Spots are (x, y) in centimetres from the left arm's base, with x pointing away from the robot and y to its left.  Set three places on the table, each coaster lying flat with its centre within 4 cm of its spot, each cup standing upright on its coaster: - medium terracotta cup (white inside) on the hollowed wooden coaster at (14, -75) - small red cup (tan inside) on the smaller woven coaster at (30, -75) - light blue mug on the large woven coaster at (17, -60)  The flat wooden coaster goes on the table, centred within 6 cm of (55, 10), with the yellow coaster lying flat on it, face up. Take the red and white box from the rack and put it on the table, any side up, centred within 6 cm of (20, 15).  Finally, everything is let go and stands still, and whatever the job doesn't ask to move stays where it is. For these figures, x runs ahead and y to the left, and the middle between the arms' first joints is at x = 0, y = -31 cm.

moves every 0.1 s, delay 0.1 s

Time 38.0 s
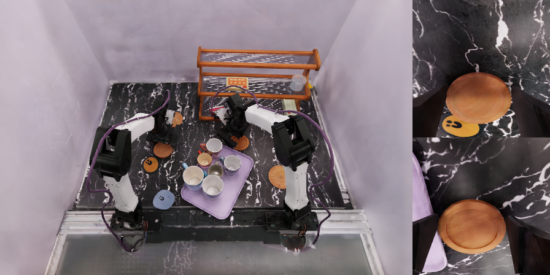C559 R527730390473595515554502584084 L445729387506596528597500478085

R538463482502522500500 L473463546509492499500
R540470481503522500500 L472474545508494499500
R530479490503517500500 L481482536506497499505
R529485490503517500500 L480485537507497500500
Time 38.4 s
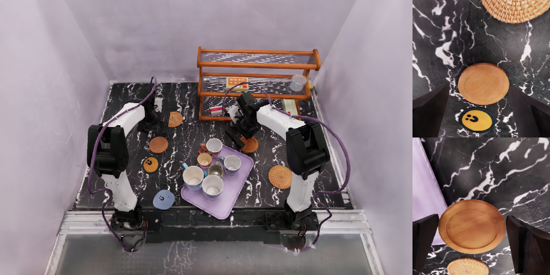C559 R537721383476595518568503573084 L435721397503594533599500489080

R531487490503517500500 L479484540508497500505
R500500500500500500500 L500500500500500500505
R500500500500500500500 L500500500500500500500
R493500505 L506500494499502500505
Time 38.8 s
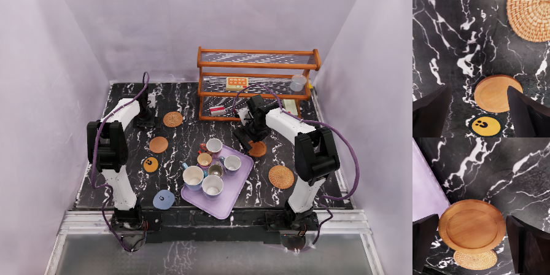C559 R544721378479596517576505565084 L429722400501595531600501494074

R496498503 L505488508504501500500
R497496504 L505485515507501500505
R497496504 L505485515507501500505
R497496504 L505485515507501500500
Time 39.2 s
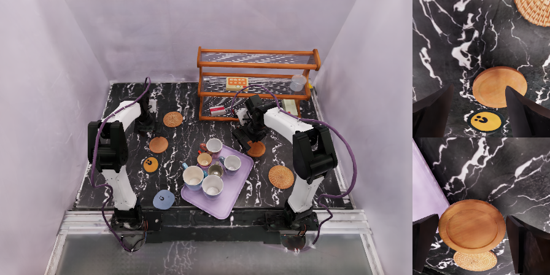C559 R544722379479596516575505566084 L429725396501596526600501494069

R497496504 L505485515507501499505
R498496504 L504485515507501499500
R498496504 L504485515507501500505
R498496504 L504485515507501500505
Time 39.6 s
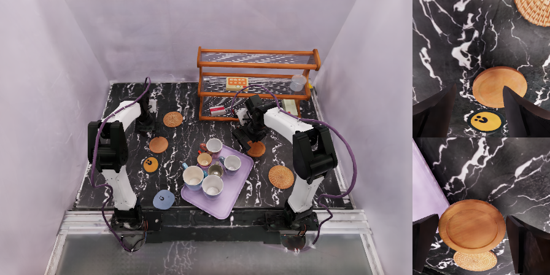C559 R544722379479596516575505566084 L429725396501596526600501494062

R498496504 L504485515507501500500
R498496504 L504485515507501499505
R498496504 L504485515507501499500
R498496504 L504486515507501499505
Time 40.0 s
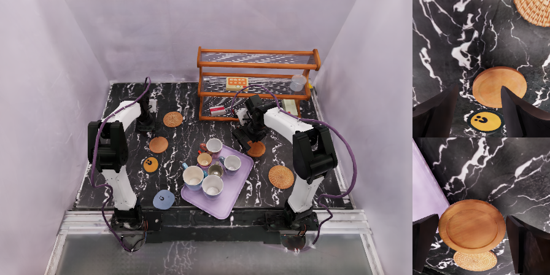C559 R544722379479596516575505566084 L429724396501596527600501493056

R498496504 L503486514507501500505
R498496504 L503486514507501500500
R498496504 L503486514507501500505
R498497503 L503486514507501499500
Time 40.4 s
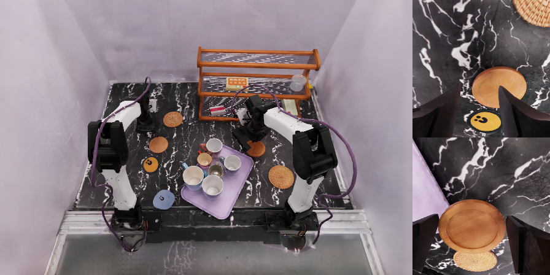C559 R543722379479596517575505566084 L430724396501596527600501493050

R499497503 L503486514507501499505
R499497502 L503487514507501500505
R499497502 L503488512506501500500
R499497502 L503488511506501500505
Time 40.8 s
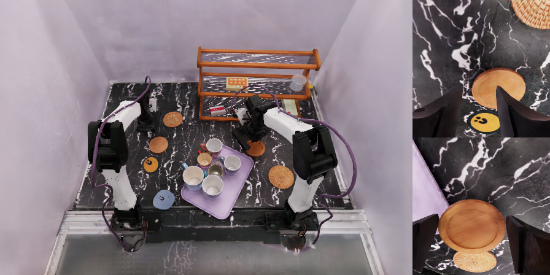C559 R543722379479596517575505566084 L430724397501596528600501493044

R499497502 L502488511506501500500
R500497502 L501488511506500499505
R500497502 L501488511505500499505
R500497502 L501488510505500500500
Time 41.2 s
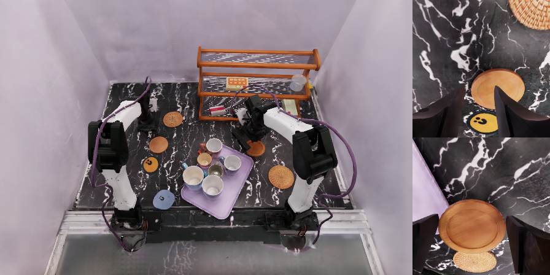C559 R543722379479596517575505566084 L430724397501596528600501493038

R500497502 L501488510505500500505
R500497502 L501489509505500500500
R499497502 L501489509505500499505
R499497502 L501490509505500499505
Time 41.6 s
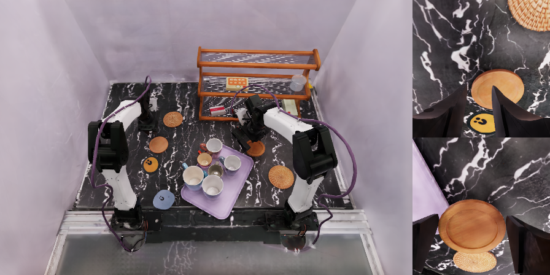C559 R543722379479596517575505566084 L430724397501596529600501493032

R500497502 L501489509505500500500
R500497502 L501489509505500500505
R499497502 L501490508505500500500
R500497502 L501489508505500499505
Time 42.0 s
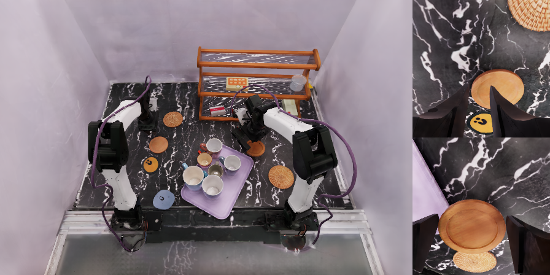C559 R543722379479596517575505566084 L430724398501596529600501493026

R499497502 L501490508504500499505
R500497502 L501490508504500500500
R500497502 L501489508505500500505
R499497502 L501489508505500500500
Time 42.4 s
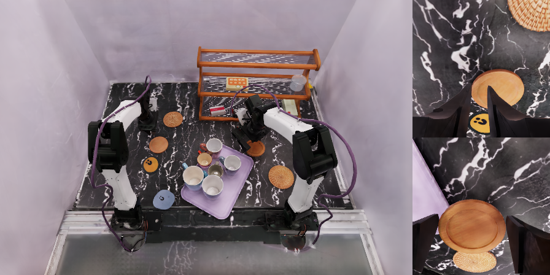C559 R543722379479596517575505566084 L430724398501596529600501493020

R500497502 L501490508504500500505
R500497502 L501490508504500499505
R500497502 L501489508505500499500
R500497502 L501489508505500499505
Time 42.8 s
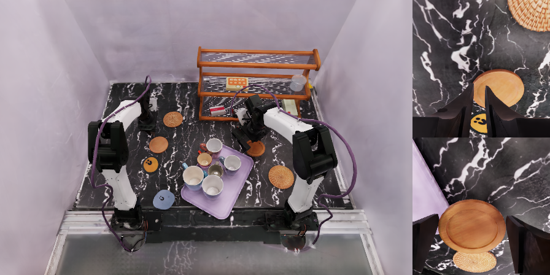C559 R543722379479596517575505566084 L430724398501596529600501493014

R500497502 L501490508504500500500
R499497501 L502490508504501500505
R499498501 L501490508504500500505
L501490508505500500500
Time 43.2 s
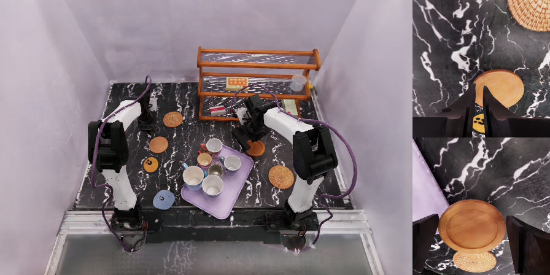C559 R543721379479596518575505566084 L430724398501596529600501493008

L501490508505500500505
L501490508504500500500
L501490508504500499505
L501490508504500499505
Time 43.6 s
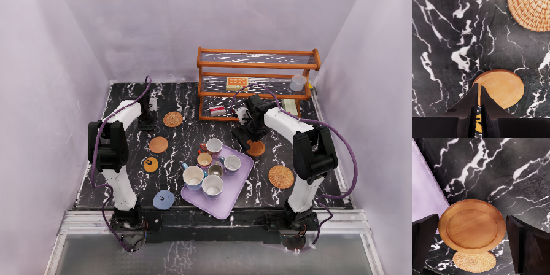C559 R543721379479596518575504566084 L430724398501596529600501493002

L501489508504500499500
L501490508504500500505
L502490508504500500500
R507495500502504500500 L512487508506503499540
R513490499504508500500 L522483509508505499540
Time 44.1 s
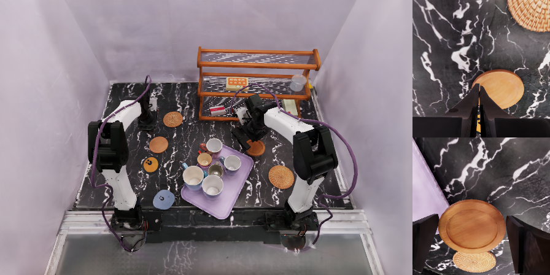C559 R543721379478596518575504566084 L430724398501596529600501493000

R520486498506512500500 L528489509510506498540
R525487495506515500500 L528494510511506498540
R537496486502519499500 L517498508510503498540
R545504479498521498500 L508500504506501499530
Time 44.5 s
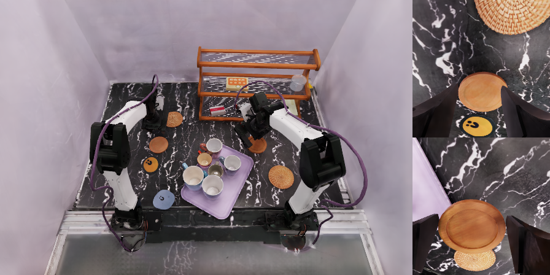C559 R545714380477593528578501562084 L438722399504594534599501485068

R547508475496522497500 L502499504504500499509
R548509473496522497500 L500496504504499499500
R547509471495522498500 L500496503503499499500
R547510469495522498500 L500497502503499499500
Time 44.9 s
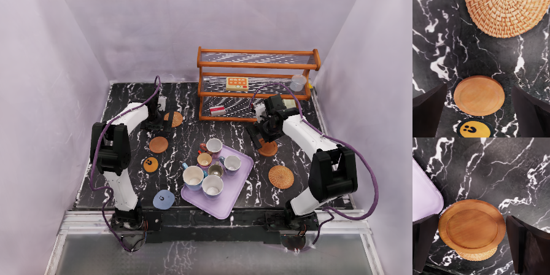C559 R557712375482592534588500547084 L439723400505593536599501484087

R547511468494522498500 L500497501
R547513466493522498500 L500497501
R545514465492521498500 L500497501
R545516464492521498500 L500497501
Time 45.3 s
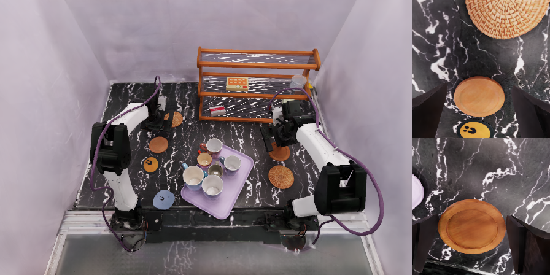C559 R570710370489592538596500529084 L439723400505593537599501484087

R545516463492521499500 L500497500
R543517463492521499500 L500497500
R543518463492521500500 L500497500
R542519463492520500500 L500497500
